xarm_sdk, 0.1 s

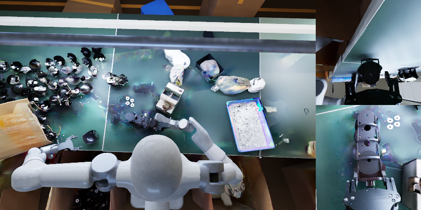R 289 14 89, 16 69 -70, 97 -24 -1, 59. L 152 548 77, 35 -61 -71, 86 50 -1, 70. Camera 62 5 1277, 29 1 -96, 3 -100 0
right.set_servo_cartesian([289.5, 13.9, 88.6, -179.0, -45.5, 75.6])
right.set_gripper_position(711)
left.set_servo_cartesian([152.1, 547.7, 77.0, -179.1, 44.6, 120.8])
left.set_gripper_position(846)

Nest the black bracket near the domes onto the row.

right.set_servo_cartesian([289.5, 13.8, 88.5, -178.9, -45.3, 75.4])
right.set_gripper_position(223)
left.set_servo_cartesian([153.1, 544.0, 68.4, -178.9, 44.5, 121.0])
left.set_gripper_position(850)
